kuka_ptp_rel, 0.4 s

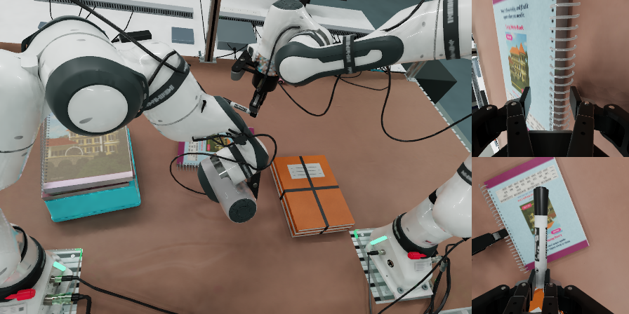R joints 31 14 18 -110 -6 122 -9, 412 -82 216, 0 0 -100, 86 -51 0, 16. L joints -53 34 -19 -122 94 124 -55, 317 12 34, 78 -4 -62, -62 6 -78, 50. Camera -251 201 865, 58 -23 -78, -14 -97 18

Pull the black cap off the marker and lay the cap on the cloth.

R: PTP_REL {A1 3.10, A2 6.36, A3 3.48, A4 6.36, A5 -4.17, A6 -1.32, A7 -12.62}
R: GRIP(0.0)
L: PTP_REL {A1 -0.32, A2 -10.94, A3 -0.63, A4 -7.42, A5 -1.96, A6 -4.30, A7 -0.19}
L: GRIP(49.7)
